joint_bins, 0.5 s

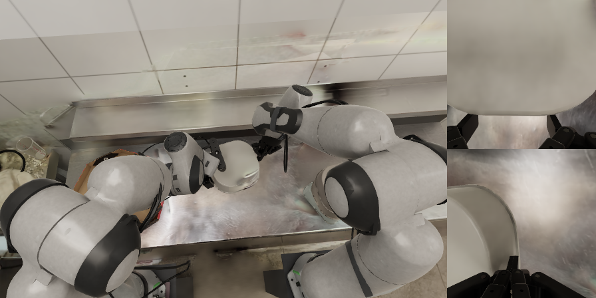R joints 7 12 2 -135 27 133 -22, 439 -170 216, -22 30 -93, 14 -93 -33, 0. L joints -37 9 2 -148 -33 164 72, 395 39 198, 5 -22 -97, -97 -23 0, 85. Camera 28 1 1213, 42 -3 -91, -8 -100 -1

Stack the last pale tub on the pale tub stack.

118 110 118 118 120 116 120 0 117 126 126 138 150 119 96 246
